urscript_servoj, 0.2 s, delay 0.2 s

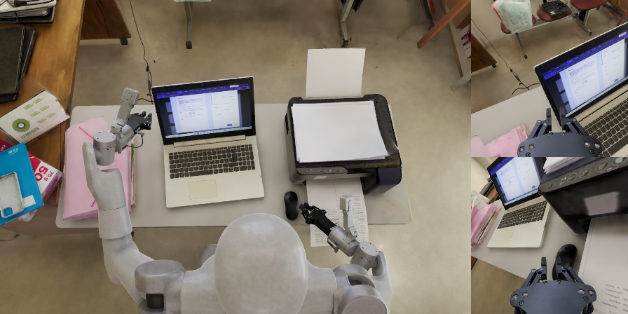R joints -52 20 16 -121 39 22 35, 275 -192 114, 69 59 -41, 37 -78 -50, 16. L joints -22 34 -6 -93 1 60 -49, 561 365 252, 73 -23 -64, -32 -95 -3, 15. Camera 28 41 1328, 34 1 -94, 1 -100 -1
servoj([-0.8989, 0.3574, 0.2865, -2.1083, 0.6736, 0.3904, 0.6076]) # right
rq_move(199) # right
servoj([-0.3871, 0.6020, -0.1085, -1.6169, 0.0137, 1.0419, -0.8527]) # left
rq_move(201) # left

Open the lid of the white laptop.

servoj([-0.7089, 0.4627, 0.0872, -2.1304, 0.5457, 0.5803, 0.5048]) # right
rq_move(201) # right
servoj([-0.9031, 0.4547, 0.2260, -1.1461, 0.1423, 1.1897, -0.8075]) # left
